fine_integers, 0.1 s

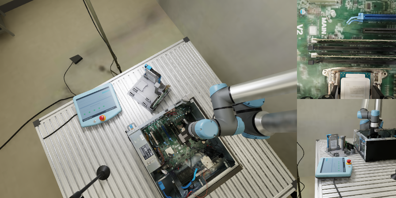R 339 -21 41, 0 0 -100, -2 -100 0, 53. Camera 539 -130 896, -12 -20 -97, -84 54 0
33893,-2128,4135,-31385,291,40,5292

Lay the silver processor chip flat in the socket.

33859,-2111,4126,-31387,291,42,5982
